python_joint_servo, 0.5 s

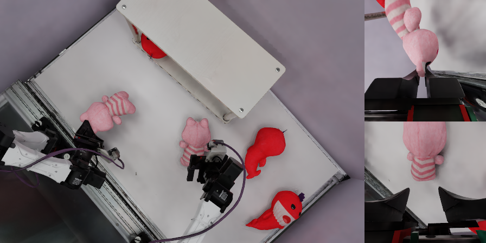R joints 12 112 91 -56 -28 -28, 373 -160 104, 9 49 -86, 71 -64 -29, 84. L joints -71 84 45 -74 -56 -24, 166 232 128, 72 47 -52, -46 -23 -86, 12. Camera 394 -41 1191, 4 5 -100, 75 -66 0
right.servo_j([0.212, 1.962, 1.596, -0.970, -0.482, -0.493])
right.gripper.move(0.084)
left.servo_j([-1.248, 1.471, 0.790, -1.297, -0.982, -0.415])
left.gripper.move(0.012)

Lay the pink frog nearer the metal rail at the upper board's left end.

right.servo_j([0.223, 1.960, 1.587, -0.937, -0.482, -0.489])
left.servo_j([-1.016, 1.100, 0.945, -1.150, -0.831, -0.019])
left.gripper.move(0.000)
